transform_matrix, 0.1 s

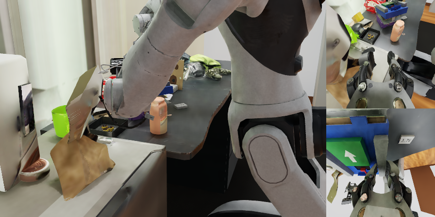R 403 -171 128, -30 24 -92, -63 -77 0, 22. L 309 258 180, 43 -80 -42, -88 -47 0, 34. Camera -169 1136 543, 36 -86 -35, -92 -39 -1
right matrix: 0.714 -0.633 -0.299 0.403 -0.585 -0.774 0.242 -0.171 -0.385 0.002 -0.923 0.128; gripper: 0.022
left matrix: 0.196 -0.882 0.429 0.309 -0.375 -0.472 -0.798 0.258 0.906 -0.005 -0.423 0.180; gripper: 0.034

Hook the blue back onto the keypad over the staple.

right matrix: 0.717 -0.631 -0.296 0.405 -0.583 -0.776 0.241 -0.173 -0.382 0.000 -0.924 0.125; gripper: 0.000
left matrix: 0.195 -0.882 0.429 0.309 -0.375 -0.472 -0.798 0.258 0.906 -0.005 -0.422 0.181; gripper: 0.033
